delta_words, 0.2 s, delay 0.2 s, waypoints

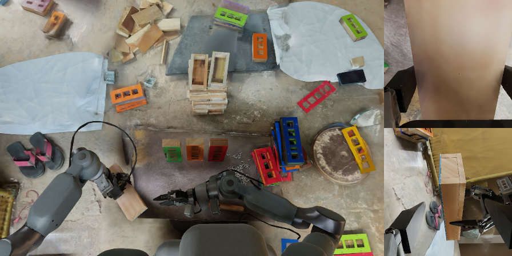R -145 1212 166, -97 20 -15, -22 -97 12, 69. L -300 1257 220, 22 97 -12, -77 10 -62, 81. Camera 1513, -1 93 37, 100 1 0

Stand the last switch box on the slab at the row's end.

R left 47 down 8 near 12 close 1 L right 0 tipaway 0 close 41
